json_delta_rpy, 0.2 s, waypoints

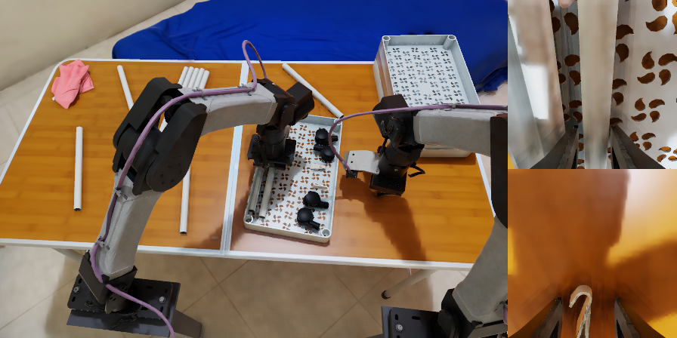R 303 -217 13, 0 1 -100, 98 -19 0, 35. L 329 39 16, -2 0 -100, -9 -100 0, 21. Camera -78 0 731, 49 10 -87, 11 -99 -5

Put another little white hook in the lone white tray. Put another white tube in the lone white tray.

{"right": {"position": {"x": -2.9, "y": -0.5, "z": -1.9}, "rotation": {"roll": 0.0, "pitch": 0.1, "yaw": -0.3}}, "left": {"position": {"x": 0.5, "y": 3.9, "z": -3.8}, "rotation": {"roll": 0.3, "pitch": 0.0, "yaw": 0.0}, "grip": 0.23}}
